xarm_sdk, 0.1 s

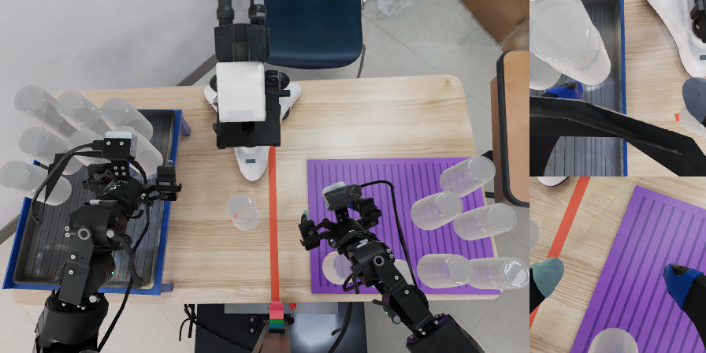R 286 -112 138, 60 24 -76, 35 -94 -1, 86. L 348 235 266, 69 -2 -72, -4 -100 -2, 78. Camera 141 -13 868, 29 4 -96, 0 -100 -5
right.set_servo_cartesian([286.4, -112.1, 138.2, -179.2, -40.5, 20.2])
right.set_gripper_position(733)
left.set_servo_cartesian([347.9, 235.2, 265.8, -178.8, -44.0, -3.3])
left.set_gripper_position(667)

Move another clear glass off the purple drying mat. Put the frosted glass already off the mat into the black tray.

right.set_servo_cartesian([290.0, -186.4, 141.2, -179.8, -39.9, 7.6])
right.set_gripper_position(741)
left.set_servo_cartesian([330.4, 185.5, 233.7, -179.3, -43.1, -10.6])
left.set_gripper_position(677)
